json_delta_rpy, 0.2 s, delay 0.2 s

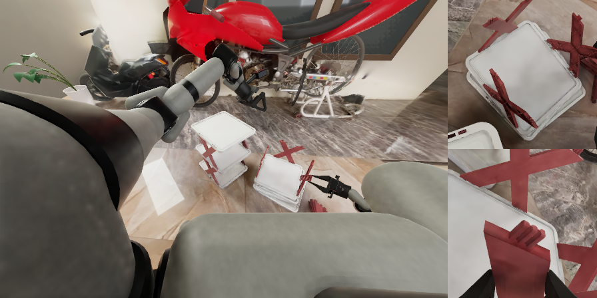R 405 -365 193, 65 71 -27, 69 -40 60, 29. L 600 -90 468, 4 -70 -71, -90 -34 28, 89. Base. Camera 63 59 751, 70 0 -71, 0 -100 0

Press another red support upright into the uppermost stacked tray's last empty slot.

{"right": {"position": {"x": 1.6, "y": -0.9, "z": 1.5}, "rotation": {"roll": 0.0, "pitch": -0.2, "yaw": -0.3}, "grip": 0.00}}
